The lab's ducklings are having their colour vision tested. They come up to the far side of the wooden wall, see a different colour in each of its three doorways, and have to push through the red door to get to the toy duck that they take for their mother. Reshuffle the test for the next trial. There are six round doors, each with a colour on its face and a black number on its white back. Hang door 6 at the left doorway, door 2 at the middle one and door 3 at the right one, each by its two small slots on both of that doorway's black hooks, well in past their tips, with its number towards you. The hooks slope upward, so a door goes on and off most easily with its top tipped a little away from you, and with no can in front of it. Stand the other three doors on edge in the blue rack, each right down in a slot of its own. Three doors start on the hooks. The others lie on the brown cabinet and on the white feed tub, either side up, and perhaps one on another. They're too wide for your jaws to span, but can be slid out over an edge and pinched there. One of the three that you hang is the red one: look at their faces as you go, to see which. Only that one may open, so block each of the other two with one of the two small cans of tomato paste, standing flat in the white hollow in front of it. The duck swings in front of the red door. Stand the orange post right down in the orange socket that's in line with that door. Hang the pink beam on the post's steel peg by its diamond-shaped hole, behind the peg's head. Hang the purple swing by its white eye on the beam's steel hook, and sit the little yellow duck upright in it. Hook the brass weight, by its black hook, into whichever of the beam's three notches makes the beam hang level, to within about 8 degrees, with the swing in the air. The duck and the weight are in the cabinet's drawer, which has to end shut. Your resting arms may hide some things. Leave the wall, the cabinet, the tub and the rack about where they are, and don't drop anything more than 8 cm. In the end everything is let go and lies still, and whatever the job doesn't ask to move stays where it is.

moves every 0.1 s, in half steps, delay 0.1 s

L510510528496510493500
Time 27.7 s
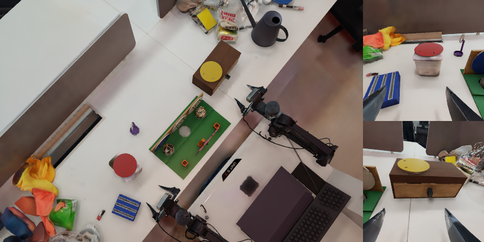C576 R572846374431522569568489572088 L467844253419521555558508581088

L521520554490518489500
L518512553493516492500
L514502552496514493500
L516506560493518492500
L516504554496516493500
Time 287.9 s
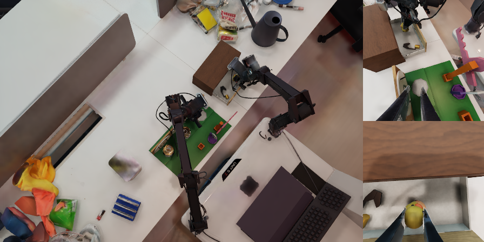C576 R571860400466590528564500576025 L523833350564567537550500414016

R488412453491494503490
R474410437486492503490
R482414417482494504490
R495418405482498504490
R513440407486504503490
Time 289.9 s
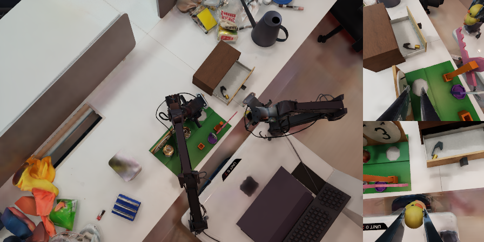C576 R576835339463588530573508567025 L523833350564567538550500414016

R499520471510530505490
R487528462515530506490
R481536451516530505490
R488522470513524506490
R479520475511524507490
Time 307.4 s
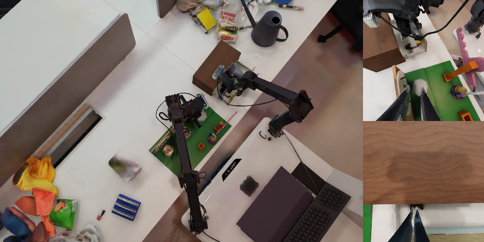C576 R553858386469592523560501580008 L523833350564567538550500414016

R506524494499496496516
R504524494499496496523
R504526494499498496516
R504530494499498498508
R504534494
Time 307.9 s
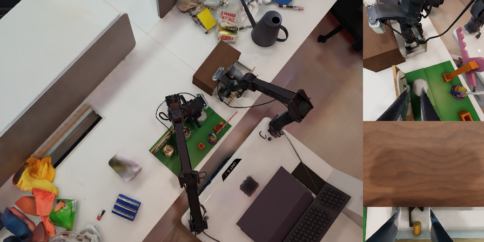C576 R554863385469593522559500581043 L523833350564567538550500414016

R503524497
R501520497
R502522499
R503526497
R503518497
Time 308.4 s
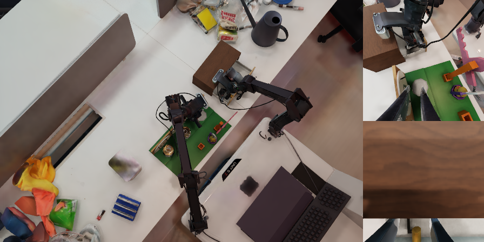C576 R554867385469593522559500581043 L523833350564567538550500414016

R503516497
R503520497
R505520496
R503516497
R503514497
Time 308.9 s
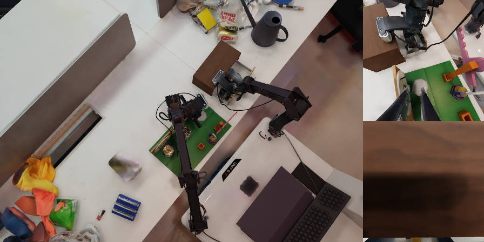C576 R554870385469592522559500581043 L523833350564567538550500414016

R503512497
R503510497
R503508497
R503508497
R503508497497500497460
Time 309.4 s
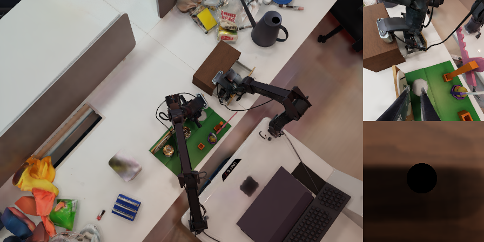C576 R554871385469592522559500581043 L523833350564567538550500414016

R505508496497500497460
R503504497497500499471
R503504497499500498471
R503504497499500498471
R503504497
R503502497
R503502497
R503502497
R503502497
R503502497
R504502499
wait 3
R495496504501500502490
R487490511504500505490
R481490513
R478492516
R477490518504500505490
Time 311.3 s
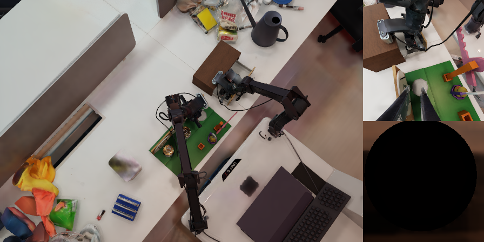C576 R554871385470593521559500581028 L523833350564567538550500414016

R475488519504500505490
R473488520504500505490
R477488518504500507490
R482490515504500507476
R483488512504500507495
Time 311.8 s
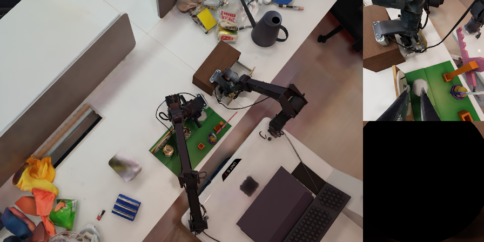C576 R552872386471593521559500581002 L523833350564567538550500414016

R483488512504500507500
R485488511504500507500
R485488511504502507500
R486490509504500505500
R492494507
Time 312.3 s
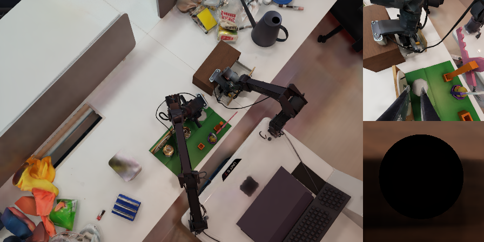C576 R550871388469592522559500581000 L523833350564567538550500414016

R497498503
hold
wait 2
R508484493500504500514
R517466488501508502508
R532458483503516503540
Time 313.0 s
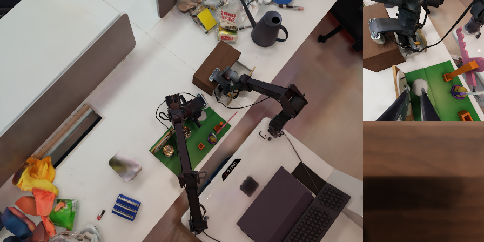C576 R550868387468592523560501580006 L523833350564567538550500414016

R541462478503524503537
R533480485500518500525
R517494494499510498507
R508504497
R506502500
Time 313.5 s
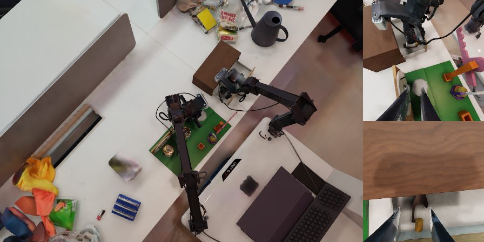C576 R555862384467590528567501574045 L523833350564567538550500414016

R506502500
R506502500
R504502499
hold
hold
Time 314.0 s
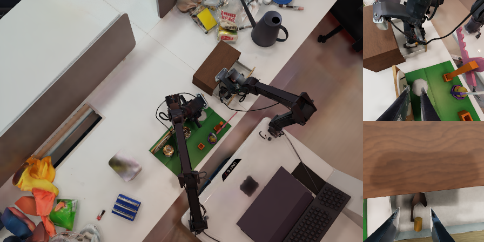C576 R555862384469591528568501573045 L523833350564567538550500414016

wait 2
R501512504499496498500
R501526508497490497500
R499532509497486497500
R496528508497486499500
R494520506498490501500
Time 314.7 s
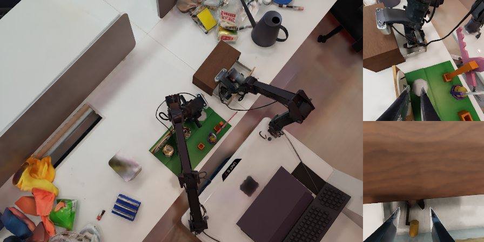C576 R556867385470592525564500577045 L523833350564567538550500414016

R495518504500494500500
R495516504
R495510504
R494510502
R496512501
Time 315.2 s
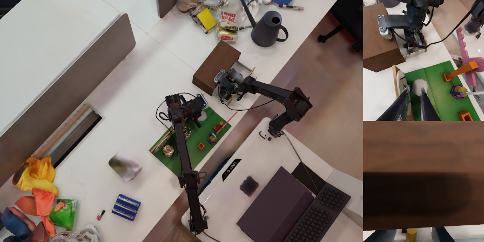C576 R556870386470592524563500578045 L523833350564567538550500414016

R496510501
R497508503
R497510503
R496508501
R496504501
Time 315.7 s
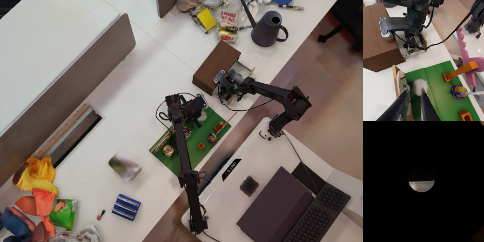C576 R556872386470592524563500578045 L523833350564567538550500414016

R496500501
R496502501
hold
hold
hold
hold
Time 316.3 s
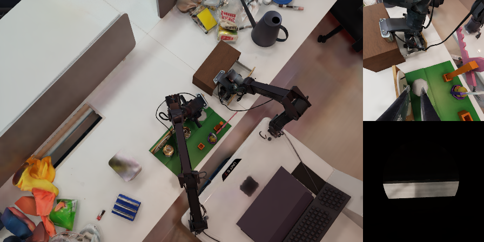C576 R556873386470592524562500578045 L523833350564567538550500414016

hold
R500500500498500501487
R500500500498500501487
R500500500500500500493
hold
hold
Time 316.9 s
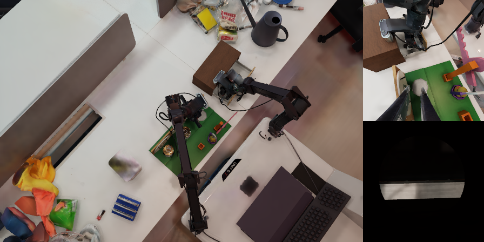C576 R555873386469592523562501579033 L523833350564567538550500414016

hold
R501500502500500500494
R501500502500500500493
R500500500500500500495
R500500500500500500495
R500500500500500500495
R500500500500500500468
hold
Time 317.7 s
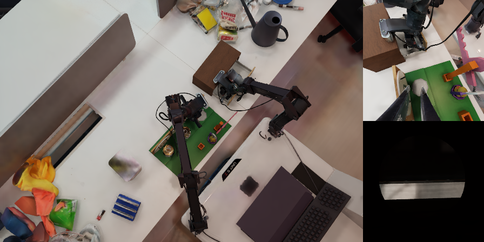C576 R555873386469592523562501579032 L523833350564567538550500414016

hold
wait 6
R500492500
R500484500
R500478500
R499474503
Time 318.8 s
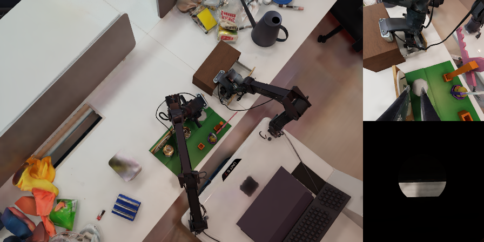C576 R555872386469592523562501579032 L523833350564567538550500414016

R499464503
R500456500
R500452500
R499454498
R500448494
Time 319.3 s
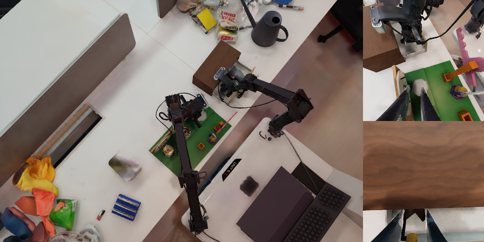C576 R555862386469592523562501579032 L523833350564567538550500414016

R501442489
R500438487
R500438487
R501460491
R502484493
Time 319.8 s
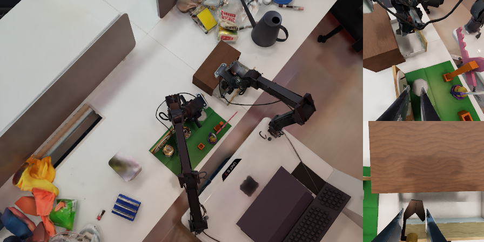C576 R554850385469592524561501579032 L523833350564567538550500414016

R502498495
R501498497
R499496498
R499496498
hold
hold
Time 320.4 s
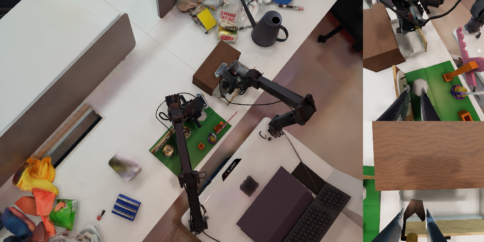C576 R555849385469592523562501579032 L523833350564567538550500414016

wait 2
R497494492504490511490 L512494504500486494500
R497490486508478523490 L522488507497470486500
R492486484510470530490 L530474513500462481500
R489484485511468532490 L530464515504458482500
R485482482511466532490 L531470511502456480500
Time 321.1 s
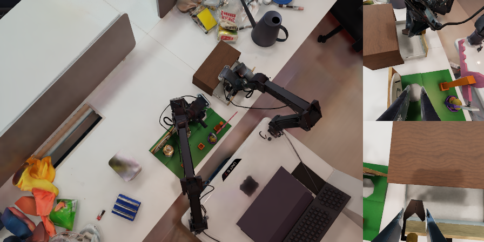C576 R555847382455586523552505585032 L528833349563562546564492423016

R487482481511466532490 L530472509502456480500
R487480479512466534490 L530472509504456480500
R487478479512466534490 L529470509504456480500
R484476478512466534490 L526470508504456480506
R483476476513466533490 L525472506504456480505
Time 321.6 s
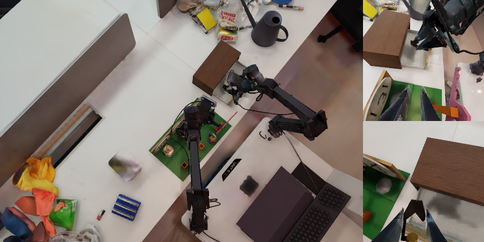C576 R553843377429569514527509596032 L537829349552554566584479450019

R485476474513466533490 L523474507504456480500
R487474473514466535490 L522474507506456479500
R487474473512466536490 L518474509506454479500
R488472470512466536490 L516474509505454477500
R487472468514466535490 L512476511505454477500
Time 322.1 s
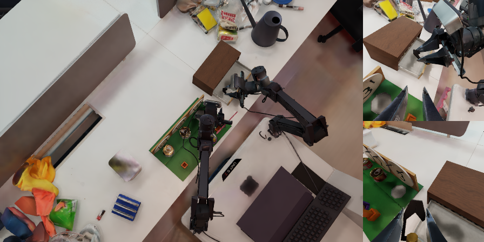C576 R551838371412548500502505600032 L544826348536547580592466479021

R489472468514466535490 L508478512507456477500
R492474469513470533490 L505478513507458478500
R492476471512472530490 L502478512506462481500
R494480477510478524490 L498480511506468485500
R495482480506480519490 L495486510504474488500
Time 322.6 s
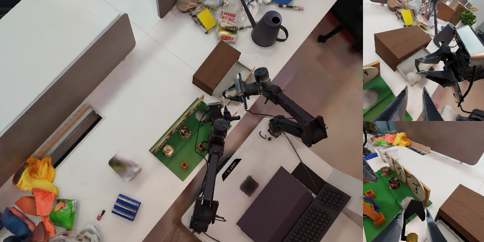C576 R549834364405528485482495598032 L547824350519543589589454504021

R498486482506484517490 L496486512505478490500
R498488482505484515490 L498486511505480490500
R498488482505484515490 L498486511505480490500
R498488482505484515490 L498486511505480490500
R500492487501490510490 L495488510506486494500
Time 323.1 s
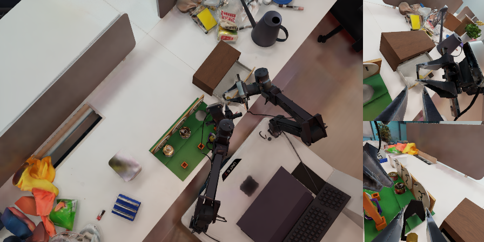C576 R549831361405519477474489596032 L548823351511542590584448514021

R500496494500494506490 L494490506506490498500
R501498496 L494490506504494501500
R501500496 L495494504
R501500496 L497494503
R501500496 L497494503
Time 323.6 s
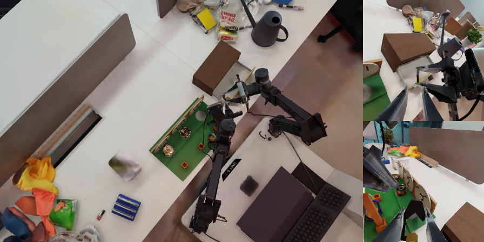C576 R549831361405517474472487595032 L548822352508541591583447517021

L497494503
L499496503
hold
hold
hold
